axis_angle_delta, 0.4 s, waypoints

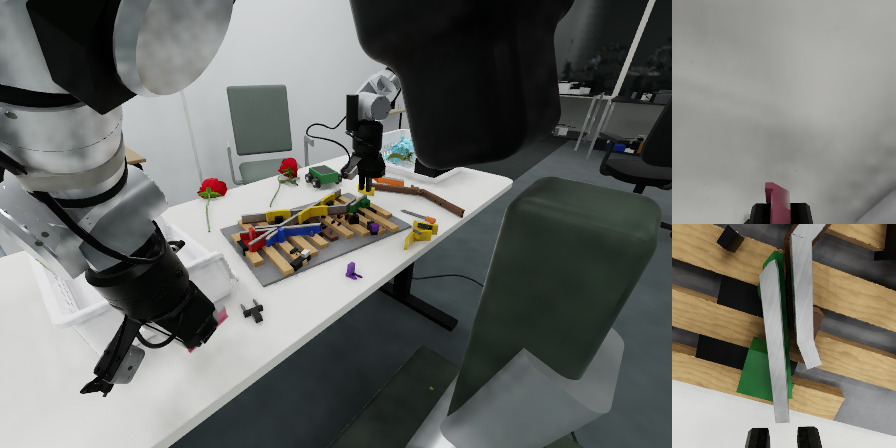R 303 -216 73, 0 1 -100, 98 18 0, 17. L 110 423 61, 9 -25 -96, 94 34 0, 9. Camera -295 509 447, 62 -62 -48, -70 -71 0

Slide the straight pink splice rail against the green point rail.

right position: -0.9 2.3 1.9; rotation: 0.08 0.03 -1.00 26.5; gripper: 1.6
left position: 1.7 -4.8 3.6; rotation: 0.11 -0.07 -0.99 3.6; gripper: 0.0
